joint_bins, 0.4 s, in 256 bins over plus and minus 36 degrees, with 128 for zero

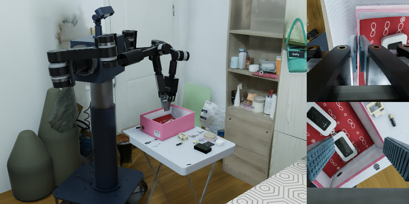R joints 5 107 -53 84 89 43, 392 39 172, 20 -1 -98, 45 -89 10, 70. L joints 5 35 -102 85 -83 72, 342 248 93, -7 -14 -99, 88 -47 0, 3. Camera 949 -1673 869, -32 88 -34, 94 34 0

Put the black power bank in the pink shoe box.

126 127 130 125 125 133 216 128 128 128 128 128 128 0
